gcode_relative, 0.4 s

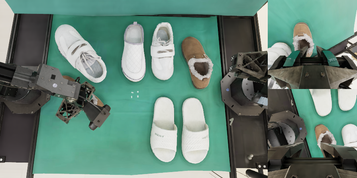R 1 -324 249, 1 1 -100, 25 97 1, 37. L -73 223 91, -10 23 -97, -81 55 21, 34. Camera -149 10 767, 21 0 -98, 1 -100 0

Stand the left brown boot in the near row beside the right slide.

T1 G91 G1 X0.0 Y0.0 Z0.0 A0.0 B0.0 C0.0 S38.1
T2 G91 G1 X-2.1 Y5.7 Z-21.4 A0.0 B0.0 C0.0 S34.5
